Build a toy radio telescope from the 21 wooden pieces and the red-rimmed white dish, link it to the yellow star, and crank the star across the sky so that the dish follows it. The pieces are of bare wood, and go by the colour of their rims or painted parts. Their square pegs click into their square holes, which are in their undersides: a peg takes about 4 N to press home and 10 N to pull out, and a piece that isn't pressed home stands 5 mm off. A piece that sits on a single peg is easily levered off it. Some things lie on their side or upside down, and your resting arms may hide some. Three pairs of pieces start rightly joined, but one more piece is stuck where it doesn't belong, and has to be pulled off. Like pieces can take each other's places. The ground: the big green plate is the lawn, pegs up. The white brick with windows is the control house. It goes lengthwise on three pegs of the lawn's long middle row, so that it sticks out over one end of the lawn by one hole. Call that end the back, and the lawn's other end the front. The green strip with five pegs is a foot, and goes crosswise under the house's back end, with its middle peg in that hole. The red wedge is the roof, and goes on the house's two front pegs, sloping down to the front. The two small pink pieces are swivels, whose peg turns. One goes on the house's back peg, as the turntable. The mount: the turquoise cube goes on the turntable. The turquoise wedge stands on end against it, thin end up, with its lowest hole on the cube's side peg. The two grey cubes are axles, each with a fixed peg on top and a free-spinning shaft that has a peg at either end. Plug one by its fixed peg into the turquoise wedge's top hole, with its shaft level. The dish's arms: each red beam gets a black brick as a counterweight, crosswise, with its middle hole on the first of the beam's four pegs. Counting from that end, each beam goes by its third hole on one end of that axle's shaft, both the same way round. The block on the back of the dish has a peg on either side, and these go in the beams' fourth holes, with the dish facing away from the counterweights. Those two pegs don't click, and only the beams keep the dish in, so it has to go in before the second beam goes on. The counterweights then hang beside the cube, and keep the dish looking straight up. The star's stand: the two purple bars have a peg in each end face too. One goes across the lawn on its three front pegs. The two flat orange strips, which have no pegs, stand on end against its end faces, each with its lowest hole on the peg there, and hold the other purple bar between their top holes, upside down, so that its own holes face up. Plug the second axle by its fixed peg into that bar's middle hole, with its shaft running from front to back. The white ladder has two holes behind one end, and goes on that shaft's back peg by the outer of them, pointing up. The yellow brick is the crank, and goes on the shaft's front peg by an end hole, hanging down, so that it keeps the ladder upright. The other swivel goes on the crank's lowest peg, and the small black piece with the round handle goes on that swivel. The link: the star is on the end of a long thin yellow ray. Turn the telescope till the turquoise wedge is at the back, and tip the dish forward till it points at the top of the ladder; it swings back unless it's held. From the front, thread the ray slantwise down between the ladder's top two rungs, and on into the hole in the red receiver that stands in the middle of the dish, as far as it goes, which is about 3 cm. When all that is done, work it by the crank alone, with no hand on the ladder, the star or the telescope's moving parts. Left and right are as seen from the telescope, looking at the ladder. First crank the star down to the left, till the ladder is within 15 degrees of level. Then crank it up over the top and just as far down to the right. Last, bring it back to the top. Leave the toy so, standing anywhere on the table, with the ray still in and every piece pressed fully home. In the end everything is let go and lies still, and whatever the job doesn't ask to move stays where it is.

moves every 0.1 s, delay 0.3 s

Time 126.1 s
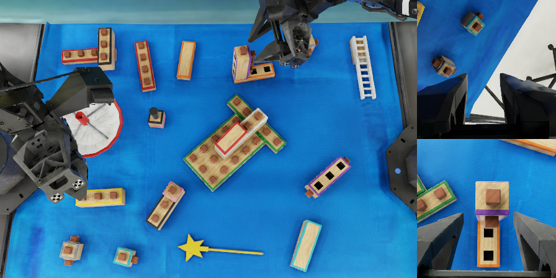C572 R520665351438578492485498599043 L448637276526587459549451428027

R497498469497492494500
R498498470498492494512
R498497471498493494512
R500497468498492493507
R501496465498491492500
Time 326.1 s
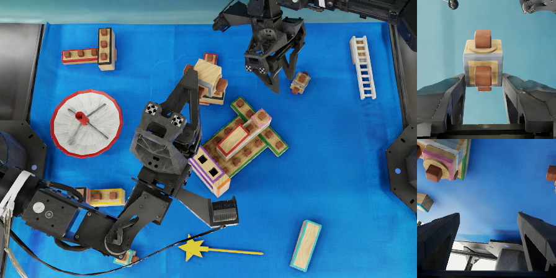C572 R531670332517580443562537570050 L493606304543497590499600504031

R478465483487508519500
R479462485488508520500
R479460486488508520500
R479458488489508520500
R480457489489507520500
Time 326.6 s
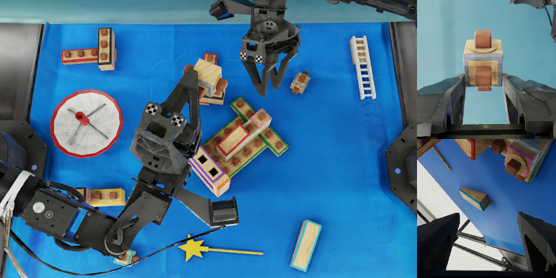C572 R522658324490568428556564553050 L493606304543497590499600504031

R482454491489508520500
R483453492489508520500
R485451494489508520500
R486451496489508520500
R487449498489508521500
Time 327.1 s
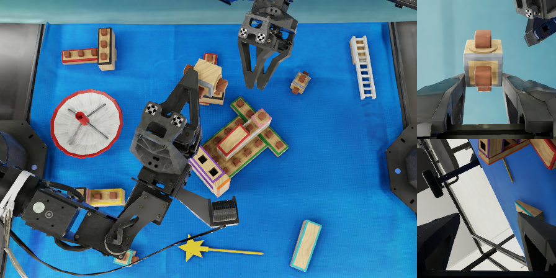C572 R514642320465549420542584534050 L493606304543497590499600504031

R489448499489508521500
R491447500489509521500
R493447502490509521500
R493449501491509520500
R493452499491508518500
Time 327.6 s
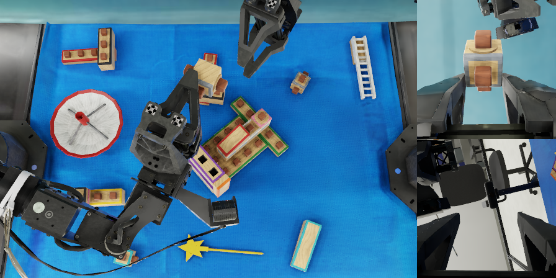C572 R508621320444521420518598512050 L493606304543497590499600504031

R493467495495505512500
R494481493498502507500
R495489491499501505500
R494491488500500504500
R494491488500499503500
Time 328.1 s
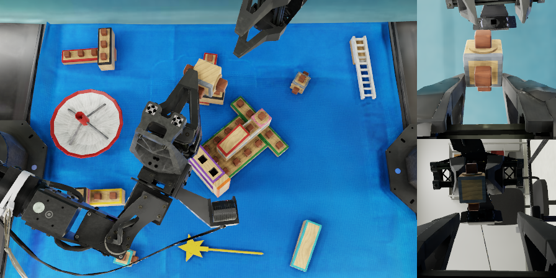C572 R505610321435504424503600503050 L493606304543497590499600504031

R495491489501499503500
R497491492501499503500
R499490494501500503500
R499490495501500503500
R499491495500500503500
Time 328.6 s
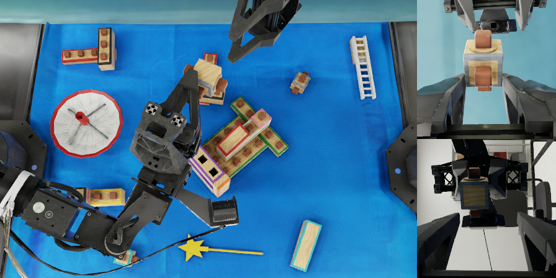C572 R503610318435503424503600502050 L493606304543497590499600504031

R499491495500500503500
R500491495500499503500
R500493496
R500496498
R500496499
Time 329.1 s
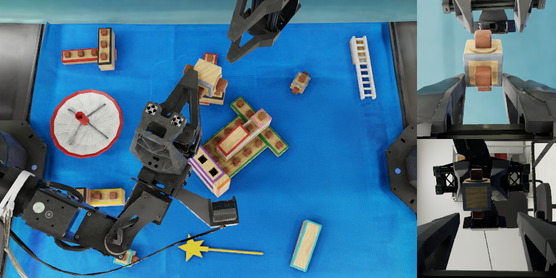C572 R503608317435503424502600502050 L493606304543497590499600504031

R500497500
hold
hold
hold
hold
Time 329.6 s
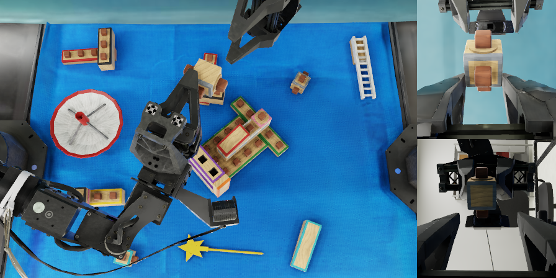C572 R503608317435502424500600502050 L493606304543497590499600504030

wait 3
R497499495
R495499491501501500500
R492499486
R491500484500501501500
R490502486
R491504488
R495504493
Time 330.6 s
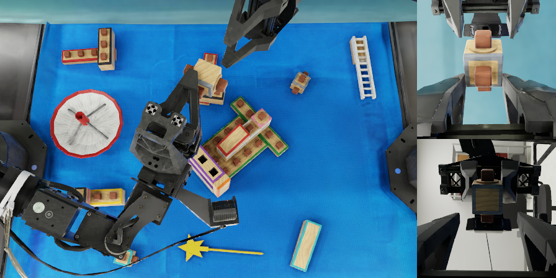C572 R501606313435502424498600504050 L493606304543497590499600504030

R495504493
R495505494
R495505494
R496505494
R496505495
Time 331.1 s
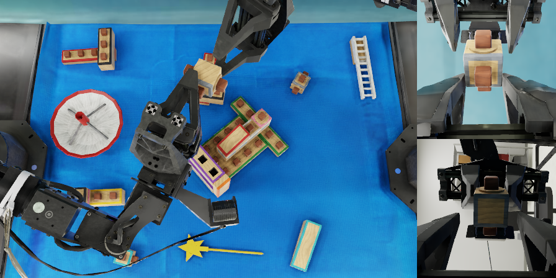C572 R497606309435501424498600504050 L493606304543497590499600504031

R495505495
R495505495
R496505496
R498505499
R499505501
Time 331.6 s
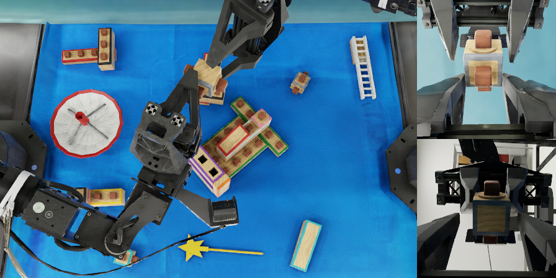C572 R495606306435501424498600504050 L493606304543497590499600504031

R499505501
R499505501
R499505501
R499505501
R500504501
R500504500
R500503501
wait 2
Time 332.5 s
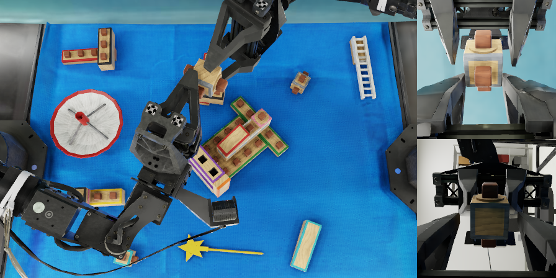C572 R495606306434501425498600503050 L493606304543497590499600504031

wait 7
R500500500501501500460
R500500499501500500460
R500500499501500500463
R500501500501500500470
R500501500501500500470
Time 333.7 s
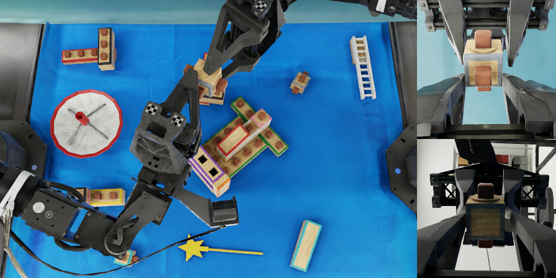C572 R495606306434501425498600503031 L493607305543497590499600503031

R500501500501500500470
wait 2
L499500499
L500500499500500500514
L500500499500500500514
L499500500500500500511
R500498500
R500497500
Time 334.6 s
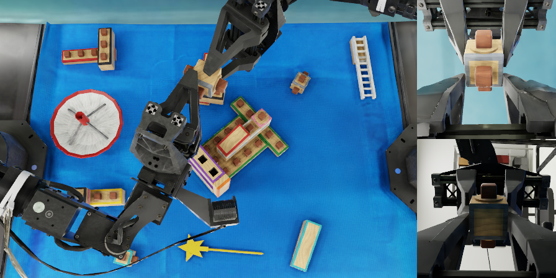C572 R495607306434503425499600505031 L493606304543497590499600504042

R500497500
R500497500
R500497500 L499502498
R500498500 L498501496
L496501492
L495501489
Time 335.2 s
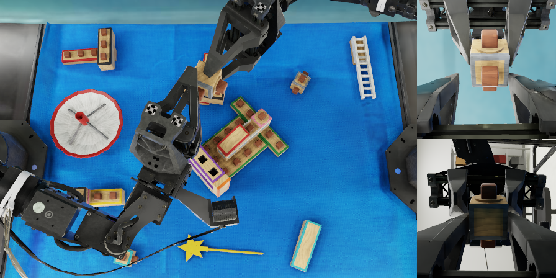C572 R495607306434502425499600504031 L493606304543497590499600504043

L493501486
L492502484
L491502480
L489502478
L484505493494500502500
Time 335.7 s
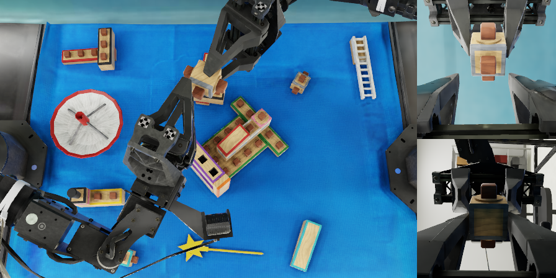C572 R495607306434502425499600504031 L490606299543497590499600504043

L479508510488500504500
L473510523484500504500
L470514527483500505500
R499508493506498499490 L468519526482500505500
R498517486512495499490 L467522524481501505500
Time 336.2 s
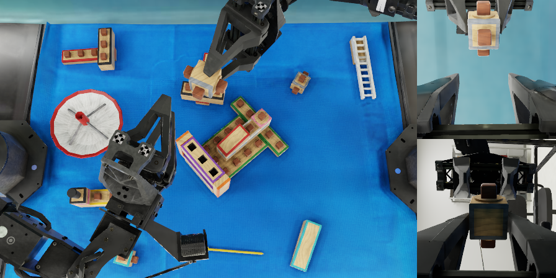C572 R495607306434502425499600504031 L482607297544508589498600492043

R498516485511495499490 L476519516486501504500
R498519482513493499490 L476521514486501504500
R497525483516493498490 L473525512485501504500
R497521486513494499490 L477521510488501503500
R498522485513493499490 L476523509487501503500
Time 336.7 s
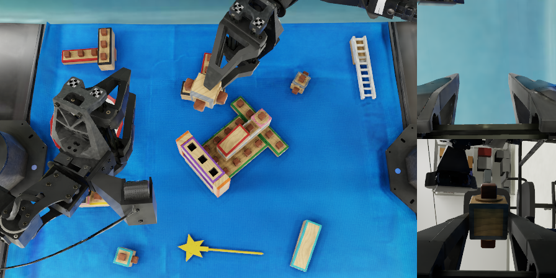C572 R495611302438513422500599516031 L469612306545532583494594467043

R498525486515493499490 L473528507484502503500
R498521488513494499490 L479524506487501503500
R498522488514493500490 L478526503486501503500
R499523488516492500490 L475531501484502503500
R499519490512493500490 L480526500488502503500
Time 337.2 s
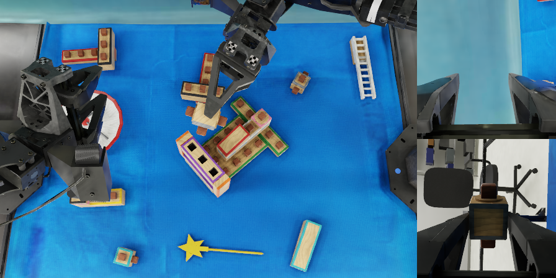C572 R495620296446530421499593536031 L457619310547551572493584446043

R499520490513492500490 L479528499487502502500
R499523491515492500490 L476532496485502502500
R499519493512494500490 L482526497488501502500
R499519492513492501490 L482528494487502502500
R500522492516491501490 L479532492484502502500
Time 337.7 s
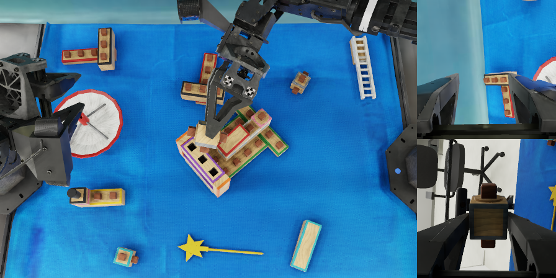C572 R495629293455547424494583556031 L445628310550566556492568427043

R500525492519489501490 L479531491485502501500
R500525492520488501490 L484527491488502501500
R499524494519488502490 L492520493494502503500
R499523497519488502490 L498514496498500504500
R499522498519488502490 L502511498500500504500
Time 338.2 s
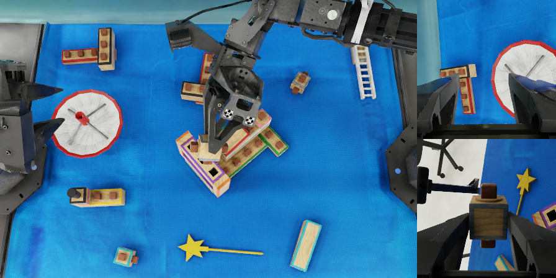C572 R495637290465565432483567573031 L436636307554574540492551415043

R499520499519488502490 L503510499500500504500
R497519500519488502490 L502510499500500504500
R497517501519488503490 L502510499501500504500
R496516501519488503490 L502507499501501503500
R496514502519488503490 L502505499
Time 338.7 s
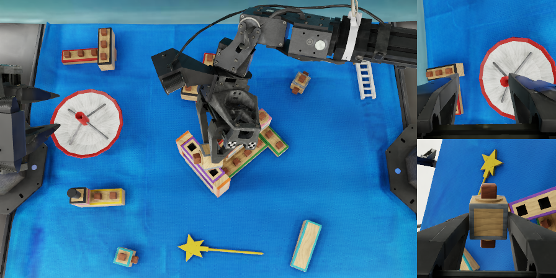C572 R495644290473579445469546583031 L435637307553576538492549413043

R495513503519487503490 L501503499
R495513504519487503490
R494511504519487503490
R493509505518487503490
R492511504518487503490
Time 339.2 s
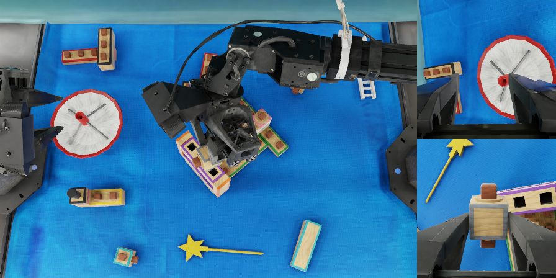C572 R494650292479591465451522585031 L436639306552577538490550414043

R492512504516489503490
R493510502512492503490
R496510501506496501490
R498510501503498501490
R499512501
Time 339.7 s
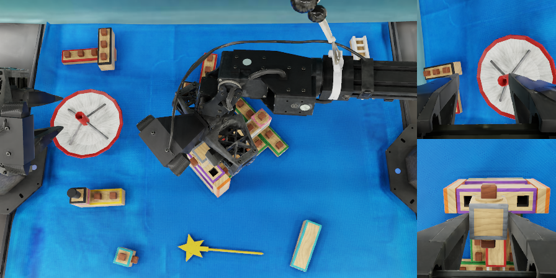C572 R492653293480596483437500578031 L436639306552577538490550414043

R500514500
R501515500
R502513500
R502510499
R502508499
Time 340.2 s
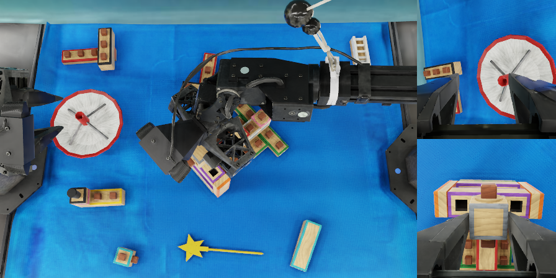C572 R491656294478596484436498577031 L436639307552577538490550414043

R502507499
R502507499
R502506499
R502506499
R501505499
R501504499
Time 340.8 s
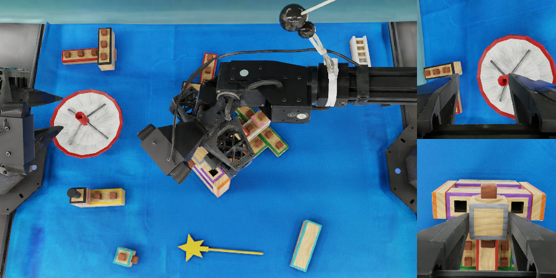C572 R491657294478596485436498577031 L436639307552577538490550414043

R500502499
hold
hold
hold
hold
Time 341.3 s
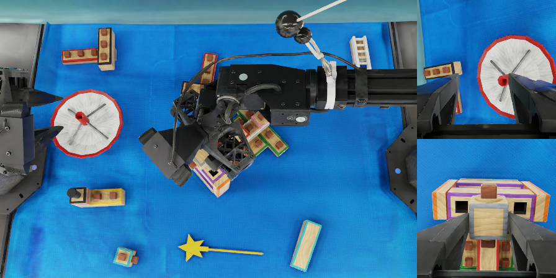C572 R492659294479597485436498576031 L436639307552577538490550414043

R500496504499501500490
R500491507498502501490
R499494507498502501490
R499499506
R498498506
R499501504
R499504503
R500503503
R500503504
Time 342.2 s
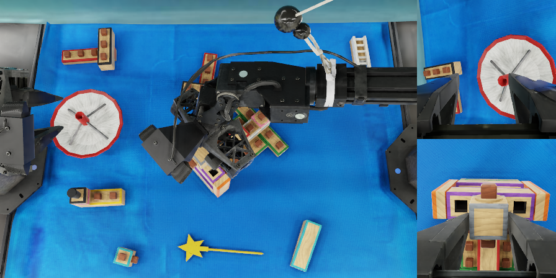C572 R491659294479596484436499577031 L436639307552577538490550414043

R500502504
R500501503
R501500503
R500500504
R500499503
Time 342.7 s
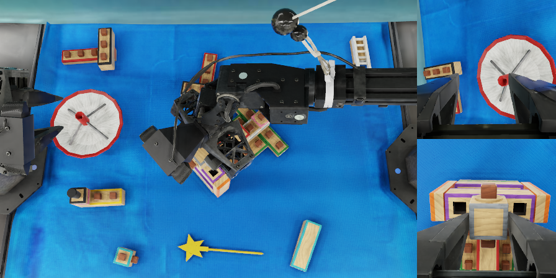C572 R491660294479596484436499577031 L436639307552577538490550414043

R500499503
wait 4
R500500499
R500501500
R500502500
R500502500
R500502500
R500502500
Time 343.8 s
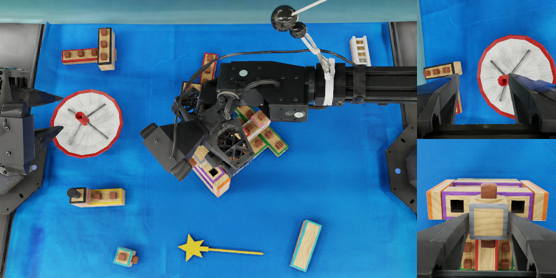C572 R491660295478596484437499577031 L436639307552577538490550414043

R501503500
R500503500
R500504499
R500504499
R500504499
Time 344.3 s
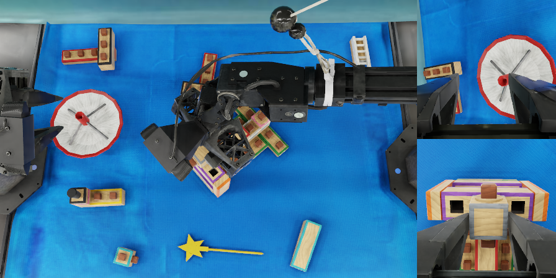C572 R491661295478596484437499577031 L436639307552577538490550414043

R500504499
R500503499
R501503499
R500503499
R500503499
R501503500
R501503500
R501503500
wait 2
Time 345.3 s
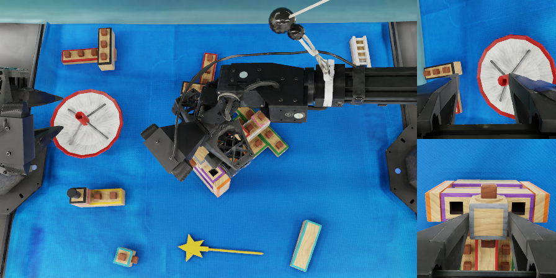C572 R491662295478596483437499578031 L436639307552577538490550414043

hold
R500501500
R500502501
R500503500
R501505500
R501506500500499499490
R502507500
R502507500501499498490
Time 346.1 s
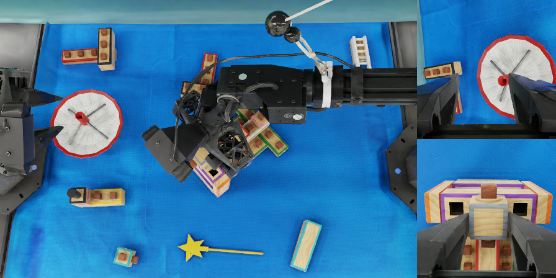C572 R491663295478596483437499577031 L436639307552577538490550414043

R503509500
R503509501501500497490
R503509501501500497490
R500500500500500500490
hold
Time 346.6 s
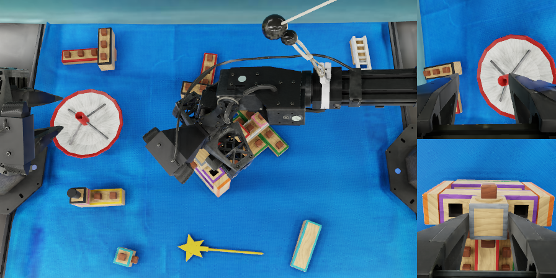C572 R491664295479596484436499577031 L436639307552577538490550414043

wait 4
R501501500500500499514
R501501500500500499514
R501501500500500499511
hold
R500498499
hold
hold
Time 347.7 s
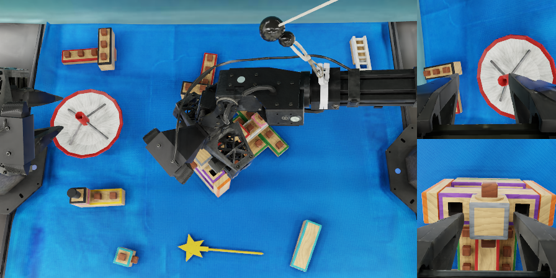C572 R492665295480597484436499577043 L436639307552577538490550414043

R500496500
R500494500
R501489501
R500485502
R500478503 L505511490496499506500
R500473505500501503500 L510521481492498511500
R499475505500501504500 L509517483493499509500
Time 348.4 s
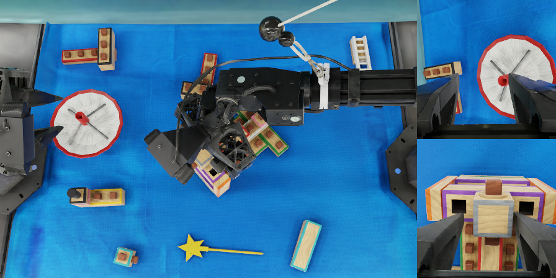C572 R493664295483597483435502576043 L436640306551577538489549414043

R500473505500501504500 L511517481491498508500
R501470505500501503500 L513520477489497510500
R501471505501500503500 L512517479490497509500
R503481518503498504500 L512518478490495509512
R506490531504496504500 L513522476488494510512
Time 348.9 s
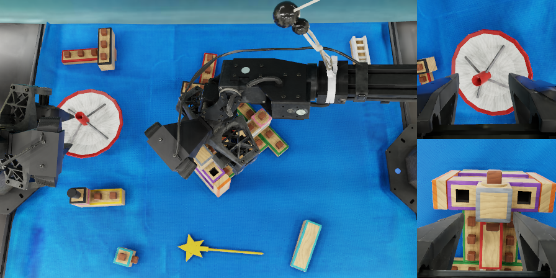C572 R494658296482597483436502576043 L438650299537588530484538409043

R506495531504497503500 L511518480490495508507
R510498534504497502500 L510515482490495507500
R513500534505495502500 L510515482490495506500
R515500536505494502500 L511517481490494507500
R517500540505494502513 L511517482491493507500
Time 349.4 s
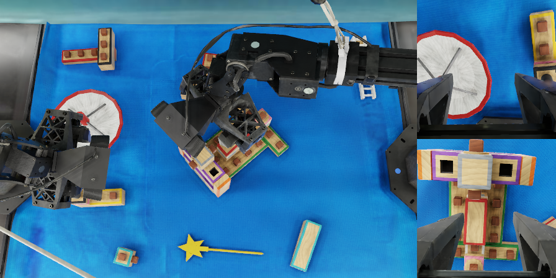C572 R497656306481597486432497573043 L442660291520596520486523404054

R519501540505494501513 L511516482491493506500
R519501538505494501507 L511516482491493506500
R521502536505494501500 L510517484491493505500
R523502535505493501500 L510517485491493505500
R523502535505494500500 L510517486492493504500
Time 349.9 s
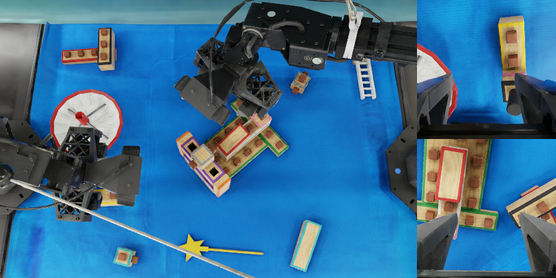C572 R505659323483598491424492564055 L445671284504600508494509401054

R525503535505494500500 L508515490495495502500
R527503533504493500500 L506513494497498499500
R527503532504493500500 L504512496
R528503531504494499500 L501508497
R530503529504493499500 L499503498
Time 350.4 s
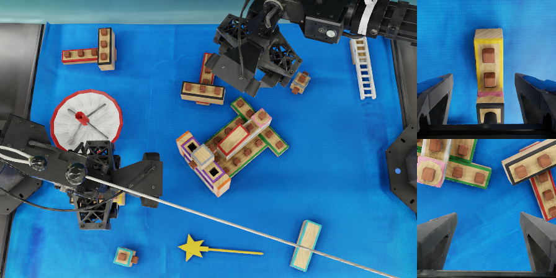C572 R515662337484599495417490555055 L447679280498600502500502400054

R530504528504493498500 L498500499
R532503528504493498500 L498499498
R533504527504493498500 L498499498
R533504525503493498500 L498499499
R534505523503493498500 L499499499
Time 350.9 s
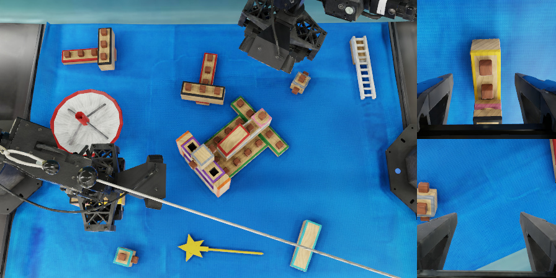C572 R528665349487599498411490544055 L448681280499600501500501400054

R537506522503492498500
R536505521503492498500 L500498499
R538505520502493498500 L500498500
R539506518502492497500 L501498500
R539506516502492497500
